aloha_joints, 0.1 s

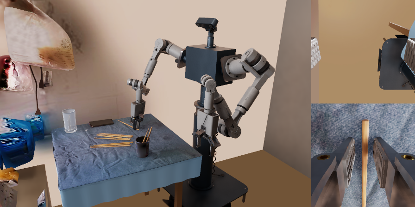R joints -69 92 75 -108 14 123 -65, 355 -258 17, 2 -17 -99, 98 19 -1, 21. L joints 43 93 -98 -108 -23 149 -29, 377 425 166, 0 -1 -100, 0 -100 1, 81. Camera 1167 1184 794, -53 -78 -34, -83 56 0
[0.751, 1.620, -1.717, -1.888, -0.394, 2.602, -0.515, 1.00, -1.197, 1.603, 1.312, -1.892, 0.238, 2.149, -1.126, 0.26]

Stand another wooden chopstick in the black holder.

[0.751, 1.620, -1.717, -1.888, -0.394, 2.602, -0.515, 1.00, -1.194, 1.603, 1.314, -1.895, 0.239, 2.152, -1.125, 0.00]
